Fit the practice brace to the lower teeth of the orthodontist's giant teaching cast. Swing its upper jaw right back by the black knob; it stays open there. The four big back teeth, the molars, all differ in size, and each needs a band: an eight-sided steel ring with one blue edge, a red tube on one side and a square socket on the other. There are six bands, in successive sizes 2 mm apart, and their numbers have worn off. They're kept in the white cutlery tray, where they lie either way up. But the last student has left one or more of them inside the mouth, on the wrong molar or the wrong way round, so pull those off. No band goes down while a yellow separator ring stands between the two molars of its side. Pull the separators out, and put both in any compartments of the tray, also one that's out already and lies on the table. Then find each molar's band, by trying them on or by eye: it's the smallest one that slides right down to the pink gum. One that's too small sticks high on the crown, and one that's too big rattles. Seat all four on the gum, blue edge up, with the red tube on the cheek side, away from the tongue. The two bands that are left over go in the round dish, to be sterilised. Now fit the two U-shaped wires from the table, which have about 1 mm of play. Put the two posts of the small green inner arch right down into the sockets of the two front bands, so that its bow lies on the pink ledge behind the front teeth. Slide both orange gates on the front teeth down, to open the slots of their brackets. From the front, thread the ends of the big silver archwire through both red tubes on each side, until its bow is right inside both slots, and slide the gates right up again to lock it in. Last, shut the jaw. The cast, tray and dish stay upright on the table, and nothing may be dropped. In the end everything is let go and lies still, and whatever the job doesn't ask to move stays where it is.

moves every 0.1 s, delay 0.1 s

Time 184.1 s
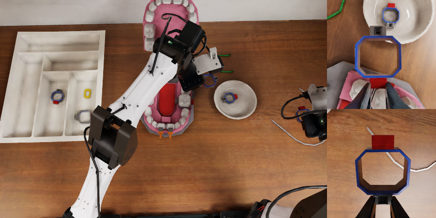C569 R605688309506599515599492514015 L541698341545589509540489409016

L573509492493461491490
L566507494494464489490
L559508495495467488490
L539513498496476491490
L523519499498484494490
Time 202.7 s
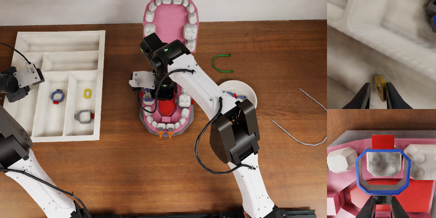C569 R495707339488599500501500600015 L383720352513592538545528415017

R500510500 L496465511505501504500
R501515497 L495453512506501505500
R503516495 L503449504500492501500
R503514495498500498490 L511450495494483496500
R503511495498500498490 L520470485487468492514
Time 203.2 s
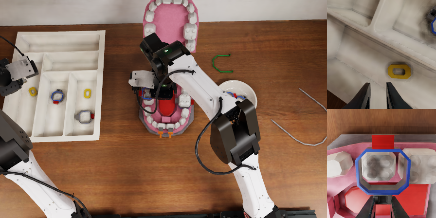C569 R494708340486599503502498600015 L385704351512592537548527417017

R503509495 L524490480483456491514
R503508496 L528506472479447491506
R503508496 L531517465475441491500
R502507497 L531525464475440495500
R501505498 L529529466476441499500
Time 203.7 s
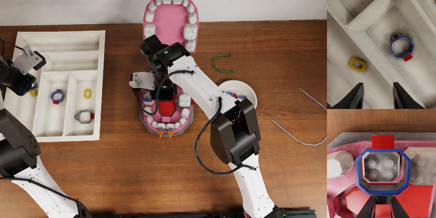C569 R495709339487599501501499600015 L399702342507598518588502452031

R500503499 L521534476482455502500
R500502499 L513538485488469503500
R500502499 L505535493493482504500
R500502499 L503531495495490503500
L502523496496494502500
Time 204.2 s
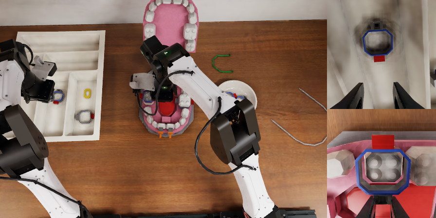C569 R495710339487599501501499600015 L406712337502600507599499485031

L501518495496496501500
L500514496496497501500
L500513496496498502500
L500513496496498502500
L500513496496498501500
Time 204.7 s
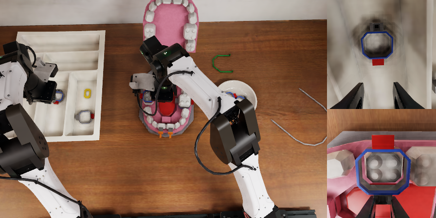C569 R495710339488599501501499600015 L407714337502600506599499487031

L500511496497498501500
L500510497497499500500
L500509497
L501507499
L501505499
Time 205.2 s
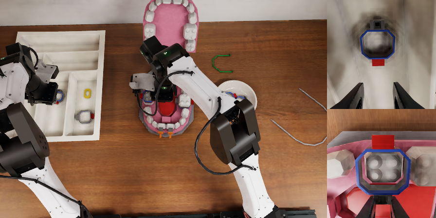C569 R495710339488599501501499600015 L406716336501600504599499489031

hold
hold
hold
R500505500 L498506500
R500508500 L497512499500499500500
R500512500 L497519498
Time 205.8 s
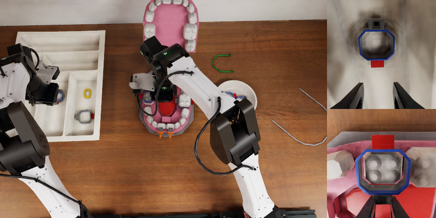C569 R494711339487599502501498600015 L406718337501600504599500489031

R500514500 L498524496
R500514500 L497523498
R500515500 L496521499
R500511500 L496513499
R500508499 L497507498
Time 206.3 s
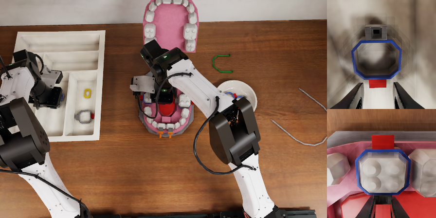C569 R495715339487599502501498600015 L406726337501600503599499489031

R500506499498501500515 L497502498
R500506499498501500515 L497502498
R500506500499500500511 L497502498
R500506500 L497502498
R500506499 L497502498
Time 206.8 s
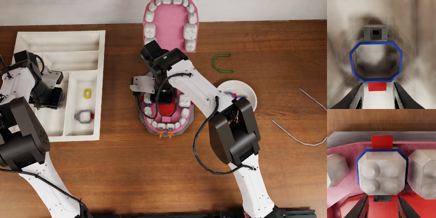C569 R494715340487599503502498600029 L406726337501600503599499489031

R501506498 L497502498
R500506498 L497502498
R500505499 L497502498
R500504499 L497502498
R500504499 L497502498
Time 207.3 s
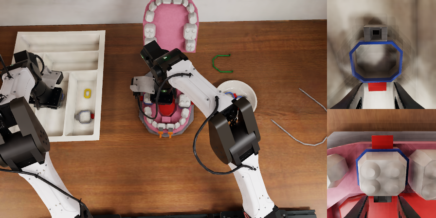C569 R494715339487599502502498600029 L406726337501600503599499489031

R500503500 L497502498
R500502500 L498502499
L499502499
L499502499
L499502499
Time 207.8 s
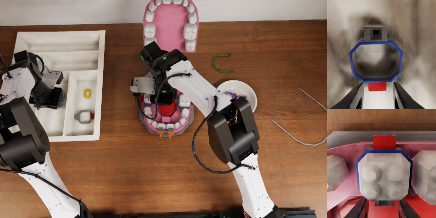C569 R494716339488599501502499600029 L406726337501600503599499489031

L499502499
L499502499
L499502499
L499502499
L499502499
L499502499
L499502499500499500476
L499502499500499500476
L502502498500499498490
L502502498500499498492
L503502498500499498492
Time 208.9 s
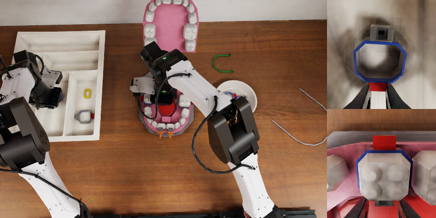C569 R494716339488599501502499600029 L405726337499600504599501489016

L503502498500499498492
R500493503501501501500 L502496502502500499490
R501486506503501502500 L502489506503500500490
R500471508504501503500 L501474509505500500490
R498455509506500504500 L499458511506500501490
R503438507505503503500 L502436507505497501490
R510427502503505502500 L505416508507494501490
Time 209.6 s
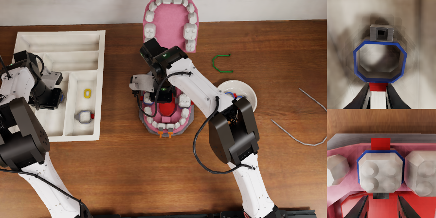C569 R494710339488599501501499600029 L407723334502600498600498490016

R533436497505520503500 L525424498507481502490
R555451494507534505500 L545443487506469502490
R575465485508546506500 L563467471502461501490
R582472483509551508500 L568483460498456500490
R582478480511554510500 L566489458498454502490
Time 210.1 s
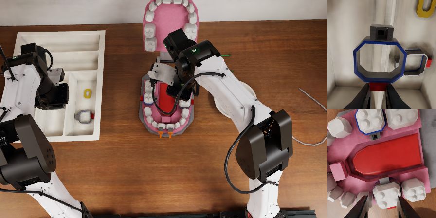C569 R518694336483597516544493589029 L428708321502600493596500527016

R580481479513555512500 L563487461501454504490
R577484479515555514500 L563487463504456505490
R575485480516554515500 L563488462505458505490
R569487481516550516500 L563490462506461505490
R564490483516546516500 L562491462507463505490
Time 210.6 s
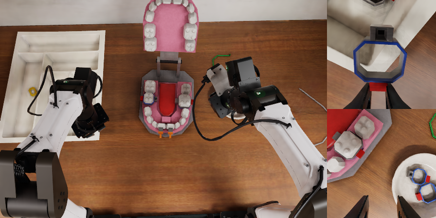C569 R546688331484587546588492546029 L455708304500600491578506562016

R548493486512536513500 L561492462509465504490
R535495488508527509500 L561493462510467503490
R520497493505517505500 L552500467509470502490
R512497496503511503500 L544508473508473501490
R508497498502507501500 L526517486506479500490
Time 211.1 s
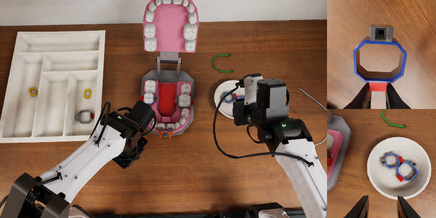C569 R558687329490580559599500517029 L480711287497600497557504582016

R508496498502506500500 L512523495505485500490
R508496498502505500500 L502525500503490501490
R508496498502505499500 L499525500502495503490
R506497498502504499500 L499520501502498502490
R504498499 L499516502
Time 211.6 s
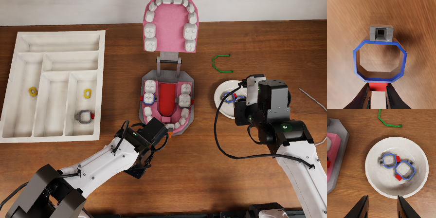C569 R560686328492579560599500513029 L483723285498600499546502589016

R502500499 L500512503
L500509504
L500504504
L500501503
hold
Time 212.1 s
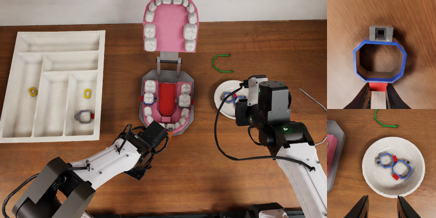C569 R560686328494579561599499512029 L483726285498600500545501589016

hold
hold
L500501501501501501526
L500501501501501501526
L500499501500501501517
L499499498
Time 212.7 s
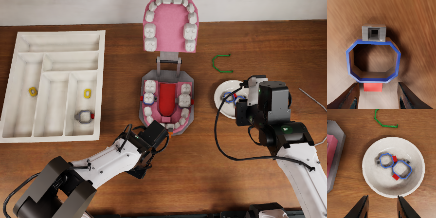C569 R560686328494579561599499512029 L484727287498600502545499589040

L499499498
hold
L504495504502500499500
L509490508504500497500
L511475511505500496500
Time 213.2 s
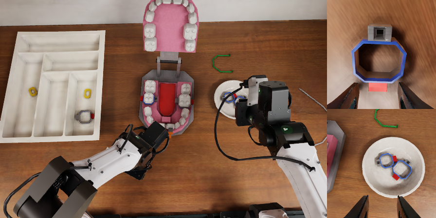C569 R560686328494579561599499512029 L483727285496600500546502589041

L513461513506499495500
R493501498500497500500 L509444519507506495500
R486502495499495500500 L503434523506512495500
R471506487498489500500 L490448531505529495522
R458509481497484500500 L480466540504543495522
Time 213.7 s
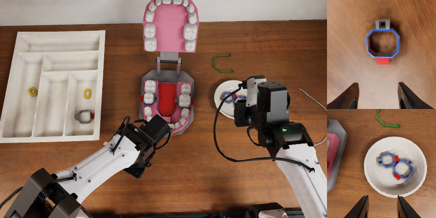C569 R557686327491579561599499516029 L482711287495600499554504584053

R444513473495479499500 L472480540502555496510
R436515469493475498500 L471484539501562496500
R432517465492473496500 L471488538501565496500
R433518465491473495500 L472489537500567495500
R433521465490474494500 L472489537501568495500
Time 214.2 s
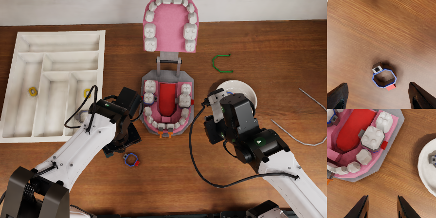C569 R529691313472583548586500551029 L467708300496600497594505534063

R433518468490474493500 L472488538502568494500
R430511472493475493500 L472488537503568494500
R428508473494476494500 L472488537503567494500
R429510471495478494500 L473488536504567494500
R430512471496479494500 L472488537505567493500
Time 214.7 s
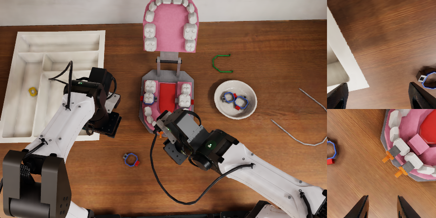C569 R499700298467591526561500579029 L453707311498600495591500459063

R440517474497483495500 L472488536505567493500
R451522479498487496500 L472489536506566493500
R468527486499492497500 L472496535507564494500
R478529491500495499500 L472502533508562494500
R488526495500497499500 L478512525507546495500
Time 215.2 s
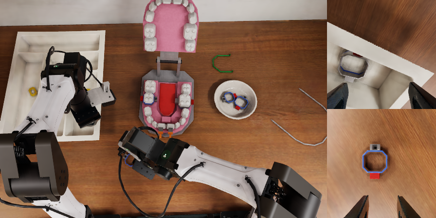C569 R480709289466592517546500589029 L440709320501600494538495408063

R496528494499498497500 L485518520507530496500
R502523494498498496500 L493517513506517496500
R502517495499499496500 L496517505503509496500
R501510496499499497500 L498510502502504496500
R500509496499499497500 L499504503502502497500
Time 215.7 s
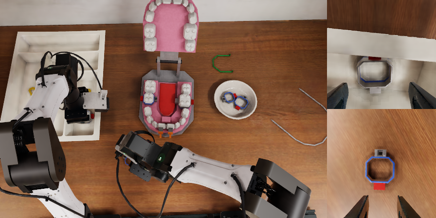C569 R479713288466592517545500589029 L435717324501600497514497401063

R501509497499499497500 L500499504503501497500
R501509497499499497500 L501498505503500497500
R501508497 L501498504503500497500
R500504498 L500498504503500497500
L500498503502500497500
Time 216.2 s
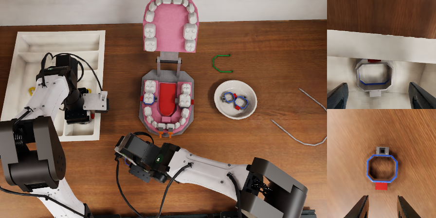C569 R479716287468593516544500590029 L435717324502600499513498401063

L500497502
L501497502
L501497502
L500497502
L499497502
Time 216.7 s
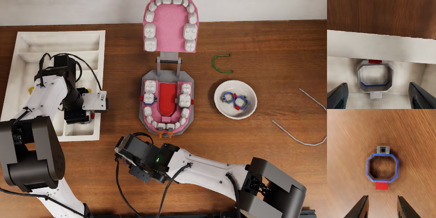C569 R479716287468593516544500590029 L435717324504600499513498401063

L499497502
L499498502
R499499501 L499497502
R499499501 L499497502
R500505500500502501500 L496503501
R500511499500504501500 L493508501
R501518498500504500500 L493516499501499500500
R506526496499504499500 L496524494
R506528497499503498500 L499528492496500500500
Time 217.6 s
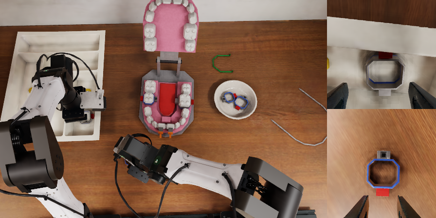C569 R478719287467593517546500589029 L433719327504600505514504401063

R505526498499502498500 L501528493495500499500
R504518498 L501524493495500499500
R505511497 L501517491495500499500
R505506497 L502514491496500500500
R505505498 L502514491496500500500
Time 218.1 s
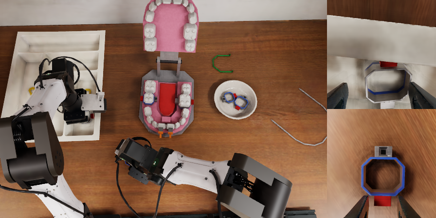C569 R478725287468593517546499589029 L432723327504600504514504401063

R505505498 L502514491496500500500
R504503498 L502514491496500500500
R502501499 L501514491496500500500
L501514491496500500500
L502514491496500500500
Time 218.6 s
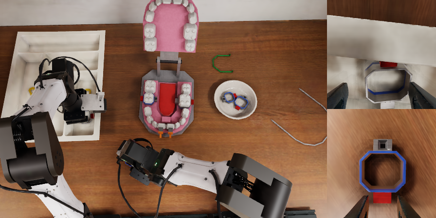C569 R479726286469594517547500588029 L432723327504600504514504401063

L502514491496500500500
L501513491496500500500
L501514491495500500500
L502514491495500500500
R499499500500500501478 L502514491496500500500
R499499500500500501478 L502513491496500500500
R500499500500500500491 L501514491495500500500
R500499500500500500492 L501514491495500500500
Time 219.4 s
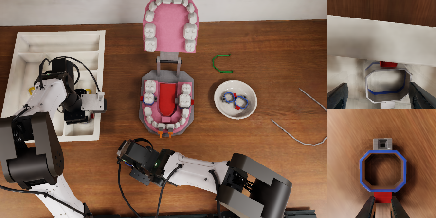C569 R479726287469593517547500588016 L432723327504600504514504401063

R500499500500500500492 L502514491496500500500
R500499500500500500492 L502513491496500500500
R497493503501501502490 L502506491495496499515
R493487506502501504490 L502499491495491499515
R490472507502501505490 L502503490496490499507
R487458509503501506490 L501506494498491500500
R489436511503500506490 L501510495498494500500
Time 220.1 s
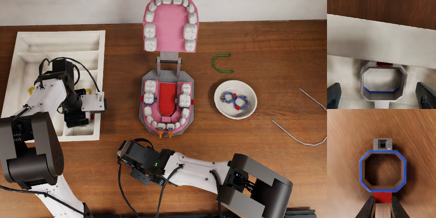C569 R480724286470594516548500588016 L433723325504600502519501402077

R490421513503499506490 L501512498498496500500
R507430532503495502490 L501510498498497500500
R520445550503490499490 L501509495497497500500
R535466564501486497490 L501507495497498500500
R538475565500482497490 L501506495498498500500
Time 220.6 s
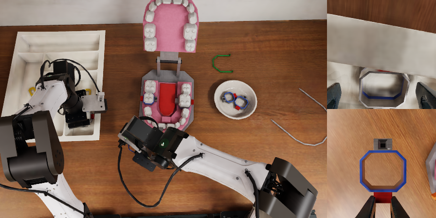C569 R489703299475596516546498589016 L433725326504600503521502402077

R536480563499478499490 L501506496498498500500
R535486562497476500490 L501505495497498500500
R536489561497474502490 L501504497
R536488562498473505490 L500503498
R535487563501473508490
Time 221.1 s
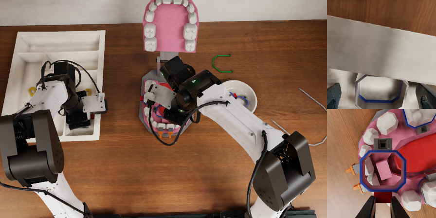C569 R509697325478597505530502595016 L433726325504600502523501403077

R535487564503472511490
R531496556505474512490
R528505548506477512490
R517517529504483509490
R508525517503488507490
